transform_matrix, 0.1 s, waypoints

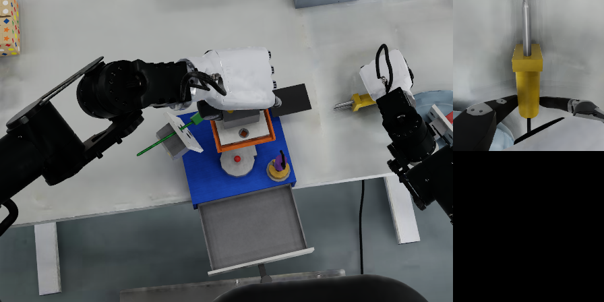R 537 -276 18, 2 -11 -99, 98 21 -1, 21, tips -15 123 191, -16 172 200, -26 128 150, -48 134 144, -69 139 137. L 414 0 304, -20 -4 -98, 19 -98 0, 51, tips 57 120 194, 59 192 202, 60 136 146, 80 139 136, 101 145 128. Camera 95 35 1181, 29 -1 -96, -5 -100 0
right matrix: -0.207 0.978 0.017 0.537 0.972 0.208 -0.114 -0.276 -0.115 -0.007 -0.993 0.018; gripper: 0.021; thumb: -0.015 0.123 0.191; index: -0.016 0.172 0.200; middle: -0.026 0.128 0.150; ring: -0.048 0.134 0.144; little: -0.069 0.139 0.137
left matrix: 0.962 0.186 -0.201 0.414 0.182 -0.983 -0.037 0.000 -0.204 -0.001 -0.979 0.304; gripper: 0.051; thumb: 0.057 0.120 0.194; index: 0.059 0.192 0.202; middle: 0.060 0.136 0.146; ring: 0.080 0.139 0.136; little: 0.101 0.145 0.128

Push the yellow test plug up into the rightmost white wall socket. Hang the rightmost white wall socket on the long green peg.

right matrix: -0.211 0.977 0.016 0.535 0.975 0.211 -0.063 -0.269 -0.065 0.002 -0.998 0.048; gripper: 0.002
left matrix: 0.963 0.179 -0.200 0.410 0.176 -0.984 -0.036 0.002 -0.203 0.000 -0.979 0.296; gripper: 0.034
